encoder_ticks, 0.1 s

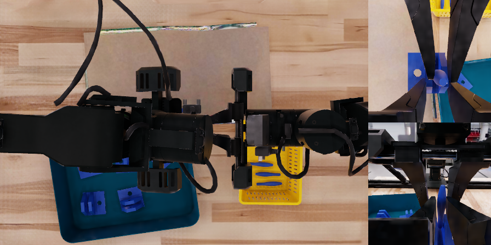R joints 7 99 30 66 6 0, -24 -13 187, 0 100 -6, 100 0 1, 8. L joints -4 111 96 -55 -2 -3, -24 13 160, 0 -33 -94, -100 0 0, 20. Camera 3 1 857, -3 0 -100, -1 -100 0
2122,3173,2393,2794,2114,2049,8,2007,3309,3136,1423,2025,2017,20

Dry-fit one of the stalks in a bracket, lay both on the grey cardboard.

2123,3156,2377,2792,2115,2049,0,2007,3309,3136,1423,2025,2017,9
